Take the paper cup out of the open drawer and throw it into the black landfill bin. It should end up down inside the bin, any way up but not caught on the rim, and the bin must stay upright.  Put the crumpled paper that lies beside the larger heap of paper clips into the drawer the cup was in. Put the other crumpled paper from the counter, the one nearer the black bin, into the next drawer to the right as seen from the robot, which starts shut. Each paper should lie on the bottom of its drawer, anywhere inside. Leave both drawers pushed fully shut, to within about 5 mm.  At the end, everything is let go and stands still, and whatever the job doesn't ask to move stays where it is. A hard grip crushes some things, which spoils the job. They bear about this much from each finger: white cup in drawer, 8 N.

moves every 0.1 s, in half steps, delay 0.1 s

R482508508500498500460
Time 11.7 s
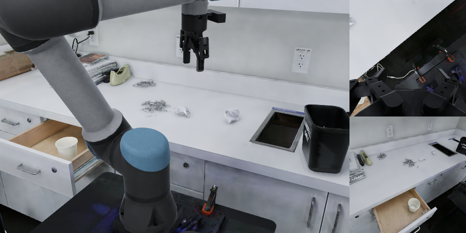C524 R512574504499600502540502409085

R463516516498494499460
R424536532498488499460
R399548543497484498460
R370562552497482498475
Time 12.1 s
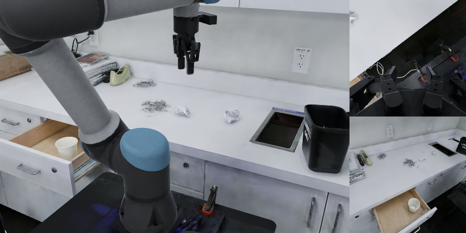C524 R501578510500600502546501411042

R365564553495480497484
R359568555495480497500
R361568556495480497500
R359570555495480497500
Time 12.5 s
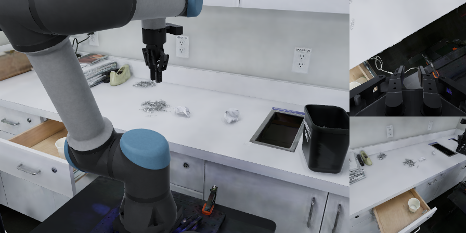C524 R480587519502600500555499417026

R359570555495480497500
R360570553495480497500
R361566556495480497500
R363566557495480497500
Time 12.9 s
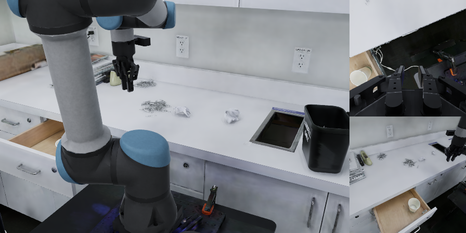C524 R451601531504600497566495425026

R362564558495480497500
R363564557497480498500
R361564556498478496500
R361564556496478495500
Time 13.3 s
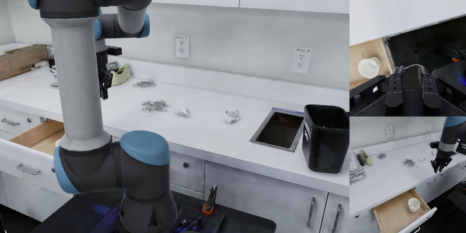C524 R426612541506600496575493435026

R360566557496480495500
R362564558495480497500
R363566557497480498500
R368574553496480495500
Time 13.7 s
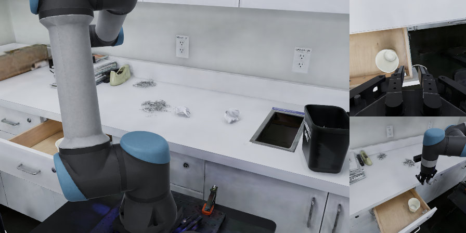C524 R401623552509599495583490445026

R372586548496482495500
R399606531498486496500
R420620518498492499500
R455606502
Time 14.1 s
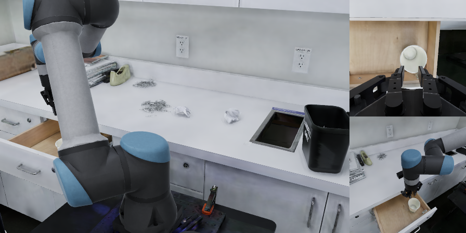C524 R383638559511599494587488453026

R471582497
R491542495
R496522495
R501506494
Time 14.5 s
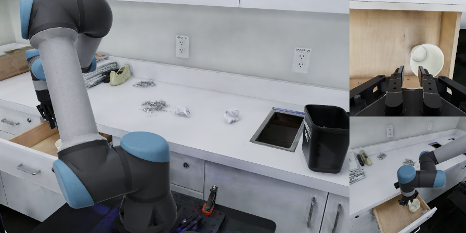C524 R378650560511599494588488453026

R501506494
R500506496
R500504496
R499504497
R501502498
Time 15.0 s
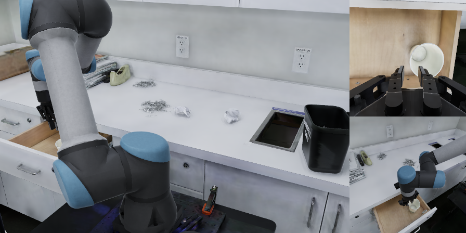C524 R378651559511599494587487453026

hold
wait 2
R503514499
R503530499
R507562500500498500500
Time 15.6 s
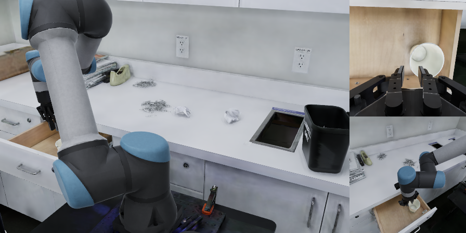C524 R378652559511599494588487453026

R510582499
R513590498
R512582495
R511560497
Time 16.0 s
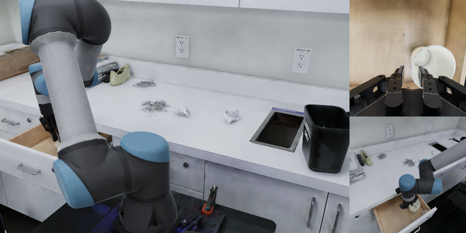C524 R379667559511599494588487454026

R509544496
R507522500498500499481
R505516499498500499481
R504506500500500500483
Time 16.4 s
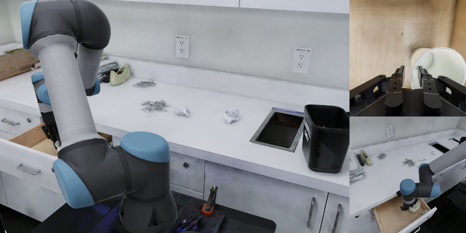C524 R380672558511599494588487454017

R503504502
R503502502
R503500502
hold
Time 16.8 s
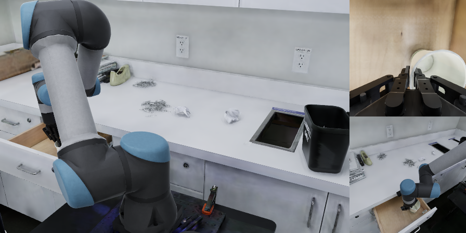C524 R380673558511599494588487454007

hold
hold
hold
R499500502498500496500
R499500502495500493500
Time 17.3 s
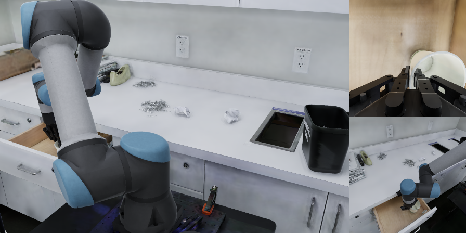C524 R380673558511599494588487454007

R496500502491500483500
R495498501490498478500
R489498503485498470500
R488496505482500464500
